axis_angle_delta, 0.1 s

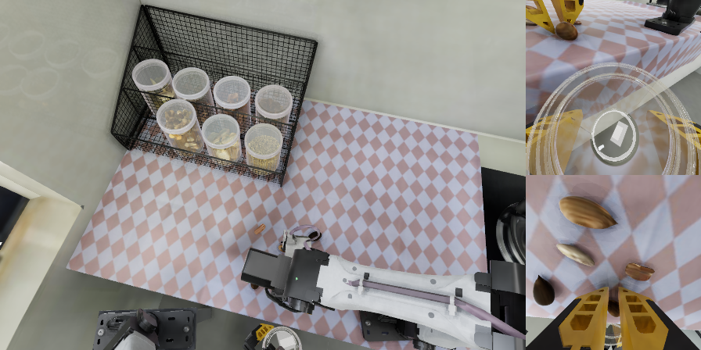R 79 -33 13, -1 0 -100, -11 -99 0, 10. L -46 -13 -50, 58 -68 -45, -73 -67 9, 82. Camera 56 40 694, 39 -2 -92, -3 -100 1

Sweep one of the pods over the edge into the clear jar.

right position: -0.1 -0.4 -0.8; rotation: -0.77 0.16 -0.61 0.9; gripper: 1.0
left position: 1.8 0.2 -0.7; rotation: 0.74 -0.62 -0.25 5.9; gripper: 7.1
